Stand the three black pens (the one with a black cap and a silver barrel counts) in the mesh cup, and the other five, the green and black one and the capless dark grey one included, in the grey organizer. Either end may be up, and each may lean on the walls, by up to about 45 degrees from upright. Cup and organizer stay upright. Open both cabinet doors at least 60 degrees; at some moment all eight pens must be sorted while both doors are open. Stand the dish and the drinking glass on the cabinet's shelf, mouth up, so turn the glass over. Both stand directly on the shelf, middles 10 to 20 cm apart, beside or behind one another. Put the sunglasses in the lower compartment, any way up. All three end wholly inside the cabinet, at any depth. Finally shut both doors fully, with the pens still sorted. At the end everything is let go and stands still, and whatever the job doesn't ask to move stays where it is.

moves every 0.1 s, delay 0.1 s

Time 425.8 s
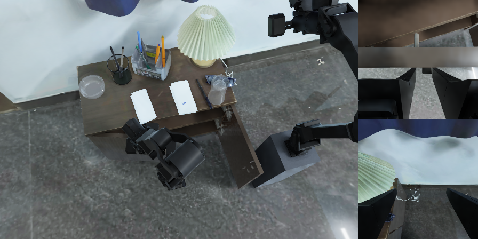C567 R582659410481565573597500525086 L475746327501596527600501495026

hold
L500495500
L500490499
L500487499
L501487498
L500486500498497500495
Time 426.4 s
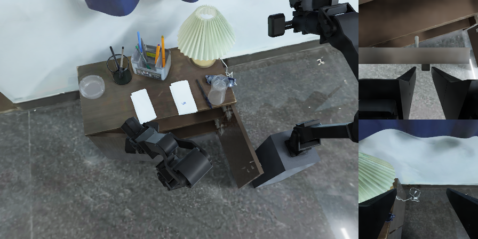C567 R582659410481565573597500525086 L475742327501596527600501495026

L500487499496494499495
L500487499495492499490
L499487499495491499492
L500487499495491499490
L501487498495490499496
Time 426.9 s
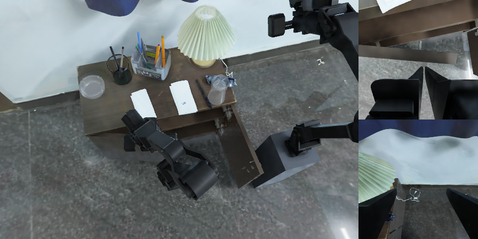C567 R582659410481565573597500525086 L474736327499598521600500506005

L501487499495491499495
L500487499494491499500
L500489501494491498500
L501491502495490498500
L500495503496493499500
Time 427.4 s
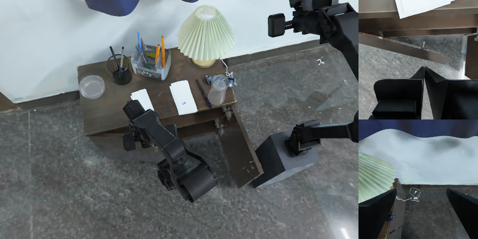C567 R582659410481565573597500525086 L474729328498599511597499523000

L499497504497495500500
L499499504497496499500
L500499504498496499500
L500499504498496499500
L500499503498497500500
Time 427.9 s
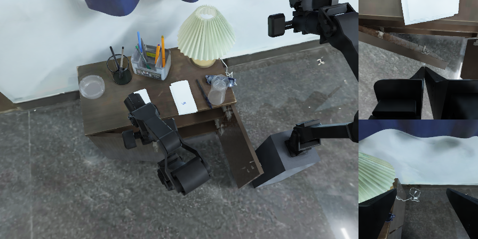C567 R582659410481565573597500525086 L474728330499600506595499530000

hold
hold
hold
hold
L500501506499498499500
L500501511498496499500
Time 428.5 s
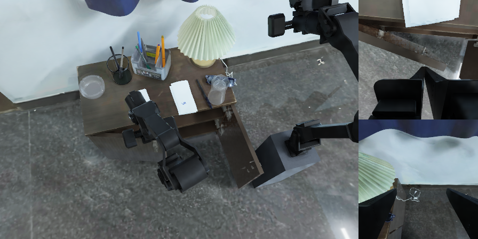C567 R582659410481565573597500525086 L474728331499600504595500532000

L500500515498496499500
L499500513498497500500
L499500512498497500500
L499500512498496500500
L500502512499497499500
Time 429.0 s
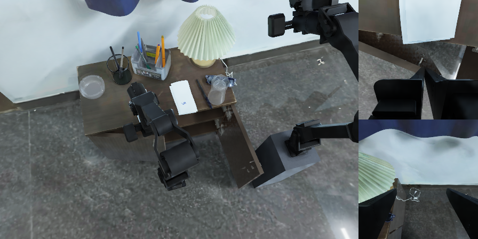C567 R582659410481565573597500525086 L473729338499600501592501538000

L500505509499498500500
L500509505
L499511503499499500500
L500512502
L501513500
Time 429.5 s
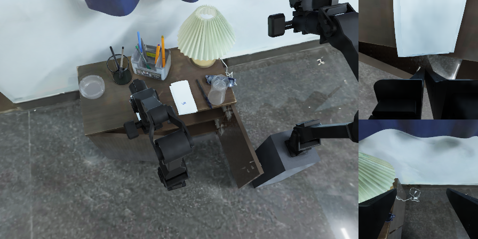C567 R582659410481565573597500525086 L473733340499600499591501540000

L499511495500498500500
L498509489500496500500
L497505486500495500500
L496503486500495500500
L495501486500494500500
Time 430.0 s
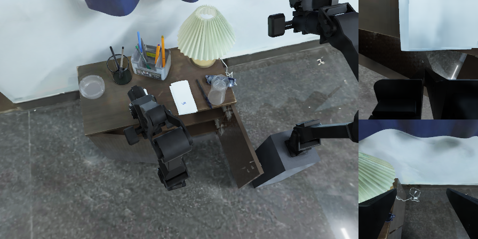C567 R582659410481565573597500525086 L472736337500600499589501545000

L495501486500493500500
L495501486500493500500
L495501486500492500500
L494500486500492500500
L493500486499492500500
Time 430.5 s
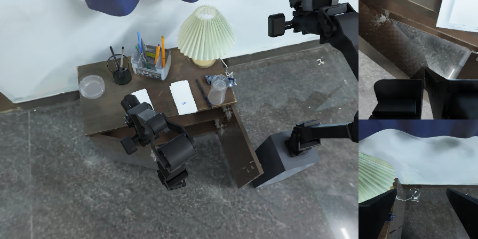C567 R582659410481565573597500525086 L469737329499600500582501557000

L493500487499491500500
L493500487500491500500
L492500487500491500500
L492501487500491500500
L491500488500490500500
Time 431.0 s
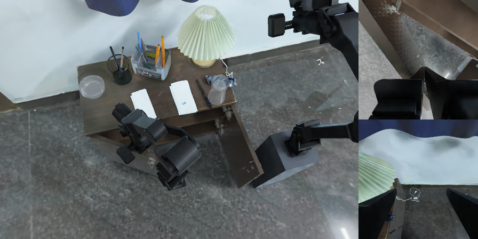C567 R582659410481565573597500525086 L465736324500600499573501568000

L491500488500490500500
L490500488500490500500
L490500488500490500500
L494500493500494500500
L494500494500494500500
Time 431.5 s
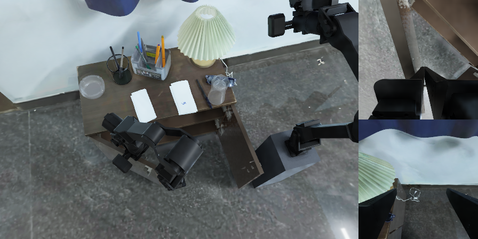C567 R582659410481565573597500525086 L460737317500600499560501580000

L492500492500493500500
L489500490500491500500
L489500490500491500500
L488500491500491501500
L488500491500491501500
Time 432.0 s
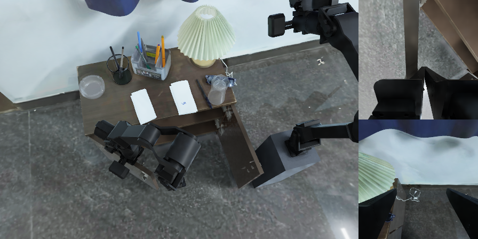C567 R582659410481565573597500525086 L456737314501600499549500587000

L488500491500491500500
L487499491500492500500
L487499491500492500500
L487500492500493500500
L487500493500494500500
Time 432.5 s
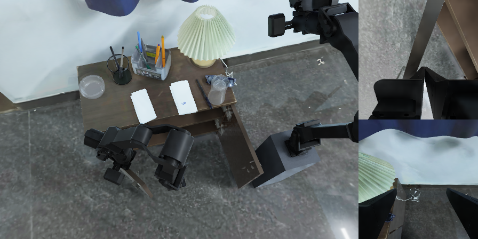C567 R582659410481565573597500525086 L450736309501600499536501593000

L487500494500494500500
L486499494500494501500
L486499494500495501500
L485499494500495500500
L486500495500495500500
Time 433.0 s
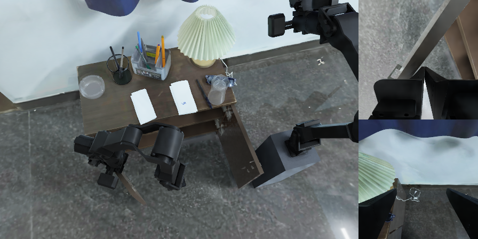C567 R582659410481565573597500525086 L442736306500600499526501597000

L485500496500496500500
L486500496500497500500
L485499497500497500500
L486499498
L485500499500498501500
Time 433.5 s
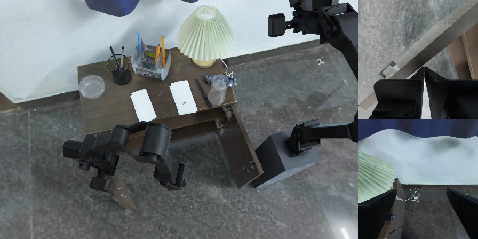C567 R582659410481565573597500525086 L435736304501600499520501598000

L485500499
L485500498500498500500
L484499498
L486499496500497500500
L486499495500496500500
